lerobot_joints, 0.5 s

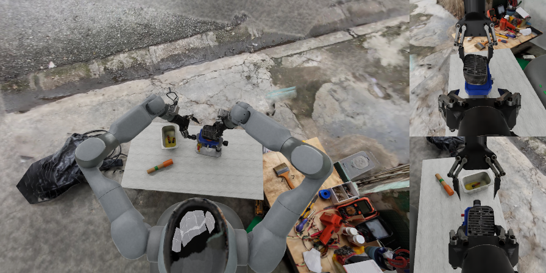R joints 65 66 -107 84 82 -27 -43, 542 -19 486, 7 42 -91, 99 -13 1, 67. L joints -42 -49 85 -73 -59 6 63, 547 62 478, -6 -68 -73, -99 12 -3, 96. Camera 61 -6 1553, 39 2 -92, 8 -100 1
{"right_j1.pos": 64.5, "right_j2.pos": 66.4, "right_j3.pos": -106.5, "right_j4.pos": 84.1, "right_j5.pos": 81.6, "right_j6.pos": -27.1, "right_j7.pos": -43.3, "right_grip.pos": 70, "left_j1.pos": -42.0, "left_j2.pos": -49.0, "left_j3.pos": 84.9, "left_j4.pos": -73.5, "left_j5.pos": -59.1, "left_j6.pos": 5.9, "left_j7.pos": 63.2, "left_grip.pos": 100}

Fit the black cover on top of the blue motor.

{"right_j1.pos": 65.6, "right_j2.pos": 68.6, "right_j3.pos": -109.9, "right_j4.pos": 84.2, "right_j5.pos": 83.8, "right_j6.pos": -25.0, "right_j7.pos": -42.3, "right_grip.pos": 27, "left_j1.pos": -42.0, "left_j2.pos": -48.9, "left_j3.pos": 84.8, "left_j4.pos": -73.5, "left_j5.pos": -59.0, "left_j6.pos": 6.0, "left_j7.pos": 63.1, "left_grip.pos": 100}
